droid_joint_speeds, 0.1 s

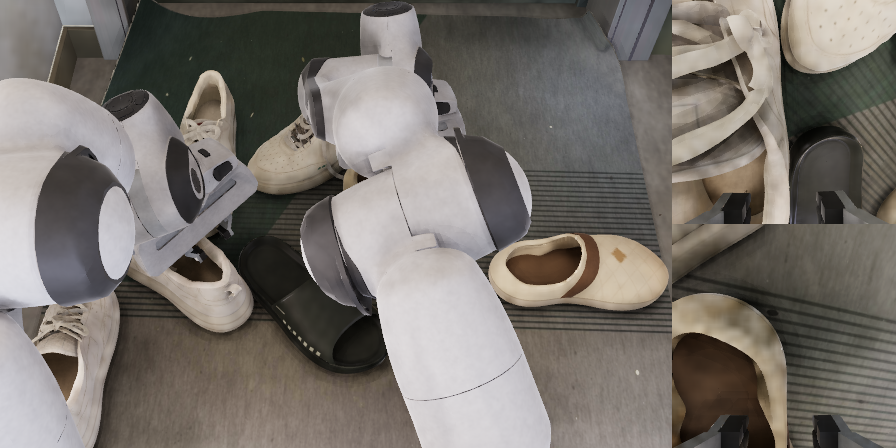R joints 28 52 -27 -83 17 115 34, 656 -139 81, -25 -13 -96, 17 -98 9, 36. L joints 13 17 -17 -135 -20 147 16, 496 148 117, -6 -27 -96, 69 -71 15, 37. Camera -170 -31 1133, 57 0 -82, 0 -100 0

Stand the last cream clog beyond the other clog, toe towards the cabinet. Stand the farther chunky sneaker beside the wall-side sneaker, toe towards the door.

[-0.02, 0.05, 0.05, -0.09, 0.02, 0.14, -0.01, 0.52, -0.03, 0.17, -0.01, 0.01, 0.00, 0.16, 0.00, 0.52]
